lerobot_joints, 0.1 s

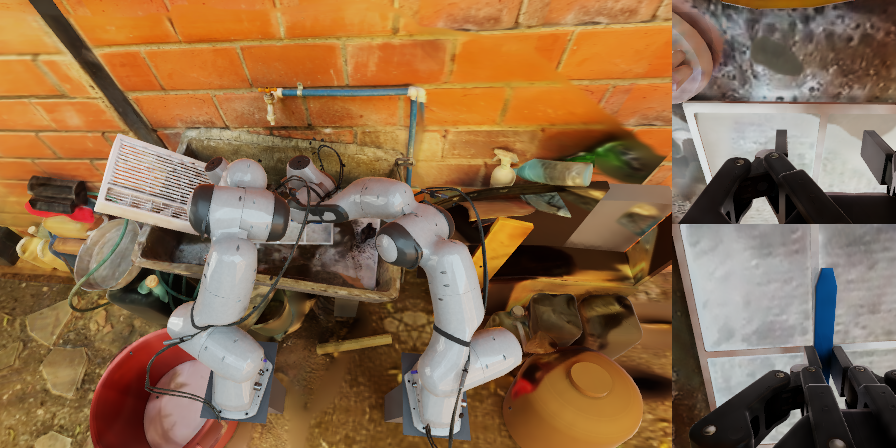R joints 24 52 23 -81 -23 129 -38, 550 167 29, 1 0 -100, -100 1 -1, 17. L joints -27 34 36 -122 -54 135 135, 542 348 14, 1 -28 -96, 100 6 0, 62. Camera -181 21 1240, 51 2 -86, 7 -100 2
{"right_j1.pos": 23.6, "right_j2.pos": 51.6, "right_j3.pos": 22.8, "right_j4.pos": -81.5, "right_j5.pos": -23.2, "right_j6.pos": 128.7, "right_j7.pos": -37.8, "right_grip.pos": 19, "left_j1.pos": -27.0, "left_j2.pos": 33.7, "left_j3.pos": 36.2, "left_j4.pos": -122.1, "left_j5.pos": -54.4, "left_j6.pos": 134.9, "left_j7.pos": 134.5, "left_grip.pos": 69}

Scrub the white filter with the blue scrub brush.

{"right_j1.pos": 22.6, "right_j2.pos": 49.6, "right_j3.pos": 23.0, "right_j4.pos": -85.6, "right_j5.pos": -23.2, "right_j6.pos": 130.6, "right_j7.pos": -37.2, "right_grip.pos": 0, "left_j1.pos": -27.3, "left_j2.pos": 34.3, "left_j3.pos": 36.3, "left_j4.pos": -122.3, "left_j5.pos": -54.4, "left_j6.pos": 136.0, "left_j7.pos": 134.1, "left_grip.pos": 70}
